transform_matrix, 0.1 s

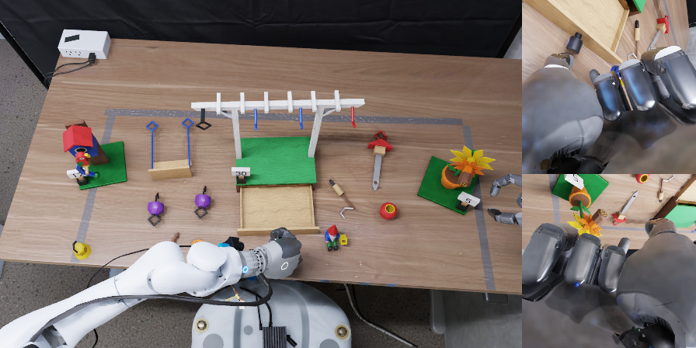R 398 -424 279, 12 52 -85, -95 30 4, 31, tips -47 -145 235, -43 -182 235, -20 -146 137, 1 -146 132, 19 -154 122. L 344 -4 68, 64 5 -76, 7 -100 0, 31, tips -35 149 233, -34 188 234, -8 146 136, 12 148 131, 31 153 121. Camera 26 25 1133, 43 2 -90, 5 -100 0
right matrix: -0.277 -0.953 0.124 0.398 -0.801 0.300 0.517 -0.424 -0.530 0.044 -0.847 0.279; gripper: 0.031; thumb: -0.047 -0.145 0.235; index: -0.043 -0.182 0.235; middle: -0.020 -0.146 0.137; ring: 0.001 -0.146 0.132; little: 0.019 -0.154 0.122
left matrix: 0.761 0.074 0.644 0.344 0.059 -0.997 0.046 -0.004 0.646 0.003 -0.764 0.068; gripper: 0.031; thumb: -0.035 0.149 0.233; index: -0.034 0.188 0.234; middle: -0.008 0.146 0.136; ring: 0.012 0.148 0.131; little: 0.031 0.153 0.121

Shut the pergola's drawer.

right matrix: -0.275 -0.953 0.124 0.398 -0.802 0.299 0.517 -0.423 -0.530 0.043 -0.847 0.279; gripper: 0.033
left matrix: 0.763 0.075 0.642 0.344 0.058 -0.997 0.047 -0.003 0.643 0.001 -0.766 0.066; gripper: 0.034; thumb: -0.035 0.150 0.232; index: -0.034 0.188 0.233
